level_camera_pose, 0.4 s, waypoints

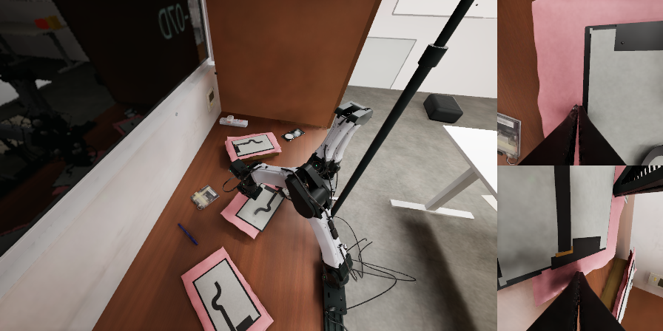R 147 787 601, -71 66 23, -57 -74 36, 0. L 5 782 547, 1 95 30, 82 17 -55, 0. Camera 835, 0 73 69, 100 0 0
R537697400429566523443426536000 L501696387501595530582517445000

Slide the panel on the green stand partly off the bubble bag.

R537695400429566522443426536000 L499696388501596529582515445000
